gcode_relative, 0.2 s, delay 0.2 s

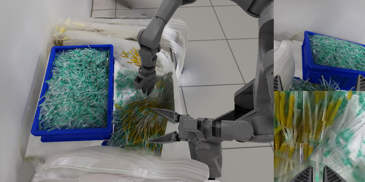R 443 -26 50, 0 -1 -100, 91 -41 1, 17. L 360 257 244, 94 0 -35, 11 -94 31, 119. Camera 328 649 1068, 14 -55 -83, -97 -25 0

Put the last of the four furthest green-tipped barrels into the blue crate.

T1 G91 G1 X-0.4 Y1.8 Z-2.8 A0.0 B0.5 C-0.3 S16.7
